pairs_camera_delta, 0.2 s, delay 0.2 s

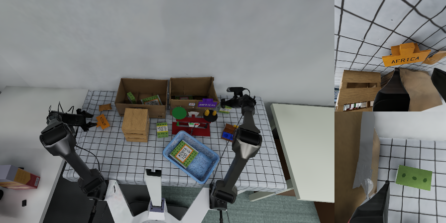R 388 -51 1122, -5 -1 100, 100 -3 5, 100. L -442 54 1079, 48 10 87, -47 -81 35, 53. Camera 1026, 2 -54 -84

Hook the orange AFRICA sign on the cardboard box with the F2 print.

R: position x=+0 y=+0 z=+0 rotation rx=-0.1 ry=+0.0 rz=+0.0 grip=-1 | L: position x=-9 y=+12 z=+7 rotation rx=-4.4 ry=+3.0 rz=-8.2 grip=+1
